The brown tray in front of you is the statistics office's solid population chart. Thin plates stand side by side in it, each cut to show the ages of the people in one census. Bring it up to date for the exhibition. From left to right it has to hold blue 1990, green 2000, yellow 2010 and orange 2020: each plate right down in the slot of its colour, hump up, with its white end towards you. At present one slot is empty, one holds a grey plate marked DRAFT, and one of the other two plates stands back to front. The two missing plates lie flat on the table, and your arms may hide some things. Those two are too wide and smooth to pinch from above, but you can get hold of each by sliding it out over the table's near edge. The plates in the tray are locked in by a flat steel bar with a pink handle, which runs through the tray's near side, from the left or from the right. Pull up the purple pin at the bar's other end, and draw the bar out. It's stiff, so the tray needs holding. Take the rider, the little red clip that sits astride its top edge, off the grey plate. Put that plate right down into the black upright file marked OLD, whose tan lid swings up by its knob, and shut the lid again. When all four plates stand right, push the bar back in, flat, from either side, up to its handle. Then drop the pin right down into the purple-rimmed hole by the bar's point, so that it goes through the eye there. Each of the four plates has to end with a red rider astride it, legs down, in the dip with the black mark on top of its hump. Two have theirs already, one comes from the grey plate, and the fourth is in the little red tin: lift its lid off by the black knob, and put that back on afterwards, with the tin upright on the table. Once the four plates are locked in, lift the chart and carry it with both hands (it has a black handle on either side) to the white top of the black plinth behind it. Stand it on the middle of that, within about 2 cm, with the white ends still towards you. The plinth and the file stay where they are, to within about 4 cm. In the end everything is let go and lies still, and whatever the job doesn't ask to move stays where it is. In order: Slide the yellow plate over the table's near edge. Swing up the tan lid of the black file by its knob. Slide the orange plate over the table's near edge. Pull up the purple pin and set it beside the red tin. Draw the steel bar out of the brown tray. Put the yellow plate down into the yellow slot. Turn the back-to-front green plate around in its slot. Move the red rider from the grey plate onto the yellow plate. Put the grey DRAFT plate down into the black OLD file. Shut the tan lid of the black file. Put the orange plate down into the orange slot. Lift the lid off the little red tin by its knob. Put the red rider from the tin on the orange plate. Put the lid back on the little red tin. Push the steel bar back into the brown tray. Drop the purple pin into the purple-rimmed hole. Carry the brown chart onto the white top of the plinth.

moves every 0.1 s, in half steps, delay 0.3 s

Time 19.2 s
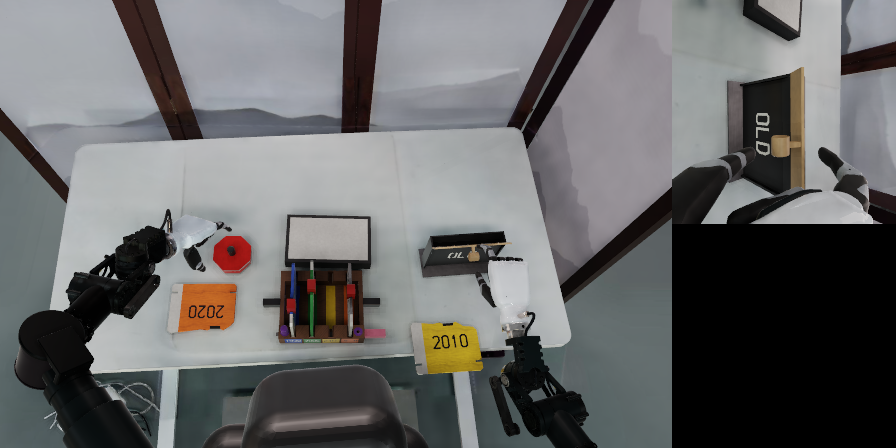C564 R580776360460566564495429570053e612744251 L437793370539589476549502587092e396713296

L452520455496514520500e487486485
L465512469497510514500e491488489
L482506482499506508500e495494493
L493500493e496496496
hold
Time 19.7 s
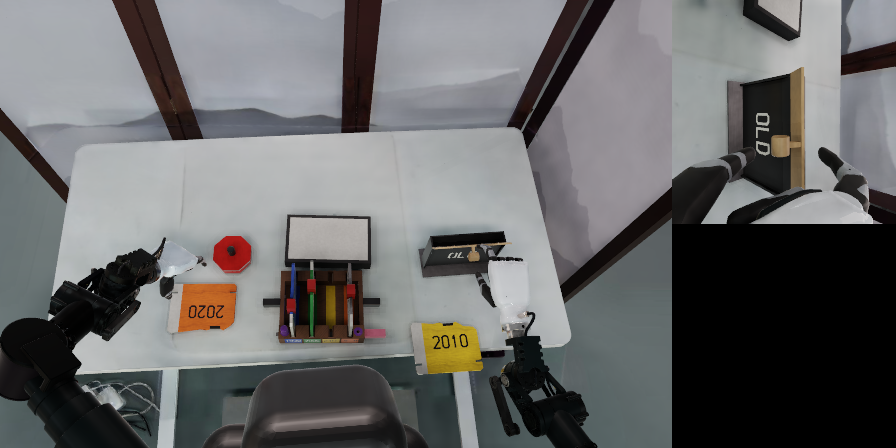C564 R580776360460566564495429570053e612744251 L421801355510594468560520577092e392709292

hold
hold
hold
L502504502500500500461
L504510504500500500461
L504512504500500500484
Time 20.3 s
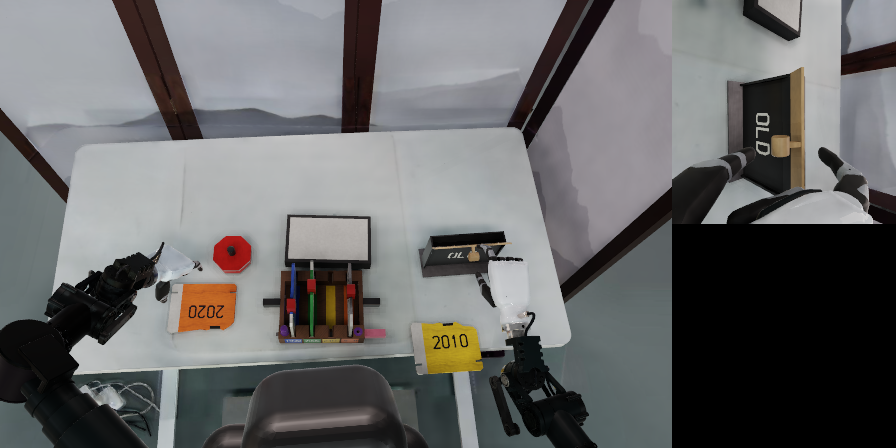C564 R580776360460566564495429570053e612744251 L420802354507594468561521576092e392708291

L506514505
L506516505
L506514503
L506514505
L505514507
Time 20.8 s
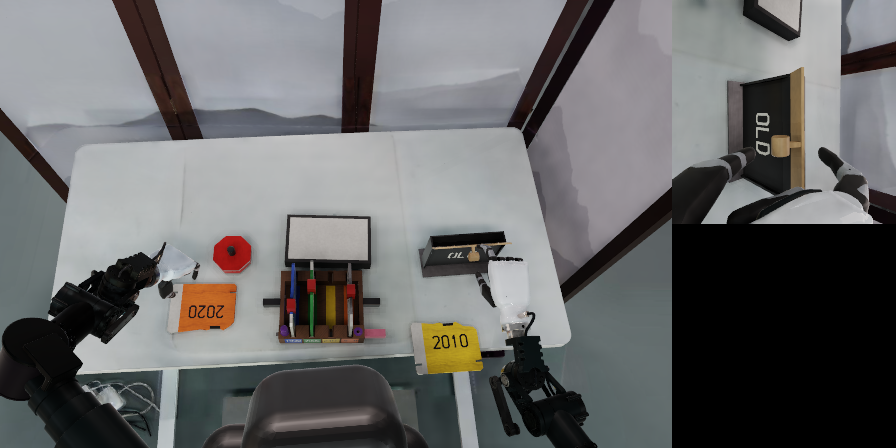C564 R580776360460566564495429570053e612744251 L420804355507595468561521576053e392709292

L506512505
L506512503
L506514505
L508512505
L508512505
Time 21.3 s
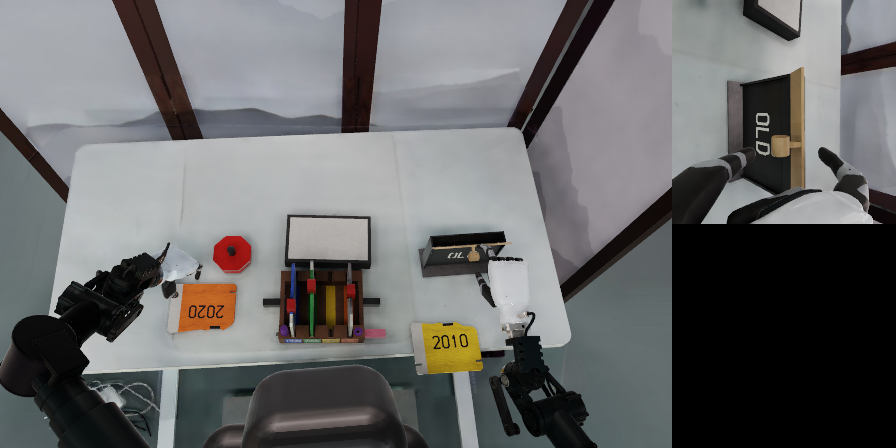C564 R580776360460566564495429570053e612744251 L421807356507595468561521576053e394712294

L508514505
L506514503
L506514503
L506514503
L506514503
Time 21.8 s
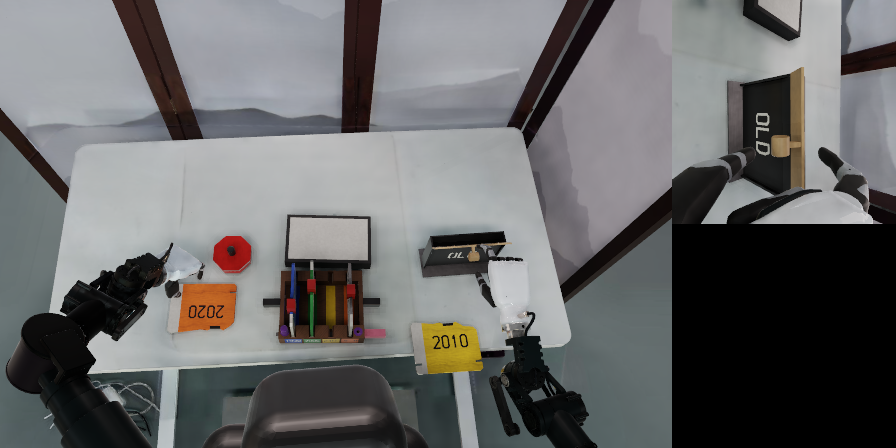C564 R580776360460566564495429570053e612744251 L422810357507595468561521576053e395714295

L504514500
L504514500
L502512500
L502510500
L502508500
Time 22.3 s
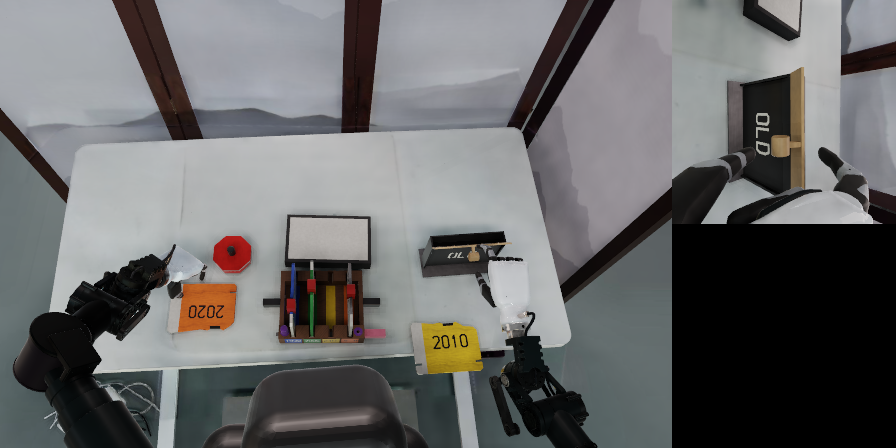C564 R580776360460566564495429570053e612744251 L422813358507595468561521576053e397716296

L504508498
L500500500
hold
L500498500
hold
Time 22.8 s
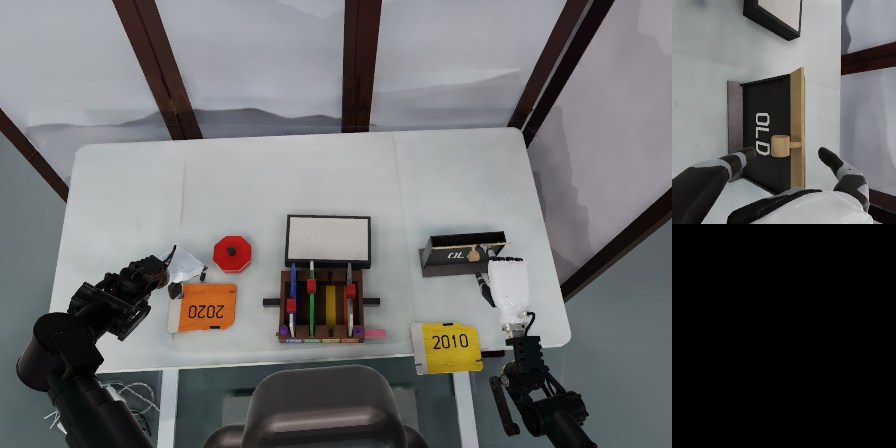C564 R580776360460566564495429570053e612744251 L422814358507594468561521576053e397717296

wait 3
L501500490
L502500482
L501500472
L499500466
L499500462
L499500464
L501500464
L501500462
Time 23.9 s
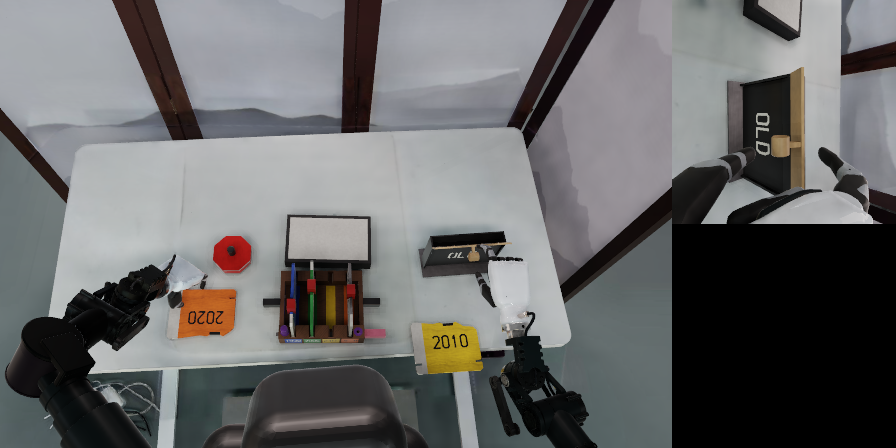C564 R580776360460566564495429570053e612744251 L423814352507594468561521576053e394715294

L501500462
L499500464
L499500462
L499500462
L502502460
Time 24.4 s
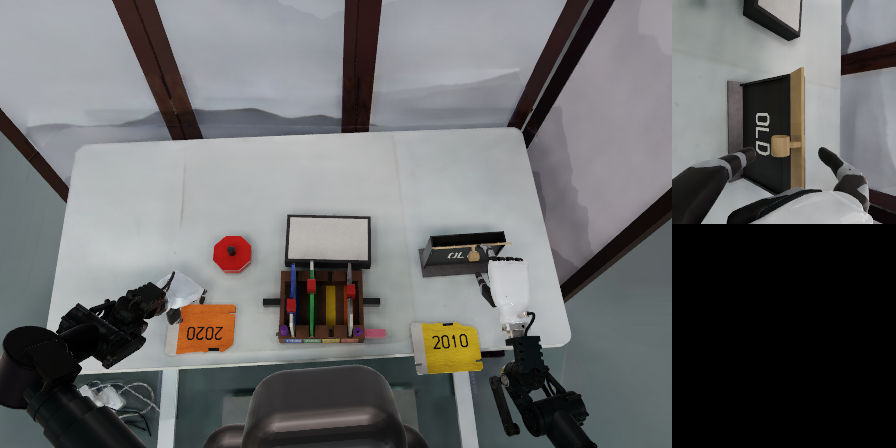C564 R580776360460566564495429570053e612744251 L423814343507594468561521576053e390713289

L501502462
L500502474
L498502478
L500502476
L500502474
